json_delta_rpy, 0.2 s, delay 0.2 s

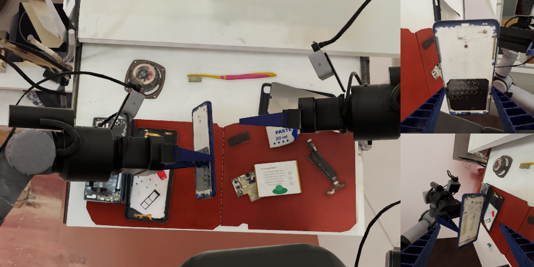R 352 -84 178, 15 95 -26, 17 -28 -94, 103. L 300 7 143, -3 -93 -36, -5 -36 93, 76. Camera 154 19 1080, 20 -2 -98, -9 -100 0

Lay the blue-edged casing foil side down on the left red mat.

{"right": {"position": {"x": -7.2, "y": 16.7, "z": -2.1}, "rotation": {"roll": 5.4, "pitch": 3.8, "yaw": 2.4}}, "left": {"position": {"x": 1.5, "y": 0.9, "z": 11.8}, "rotation": {"roll": -7.3, "pitch": 0.2, "yaw": 0.2}, "grip": 0.58}}
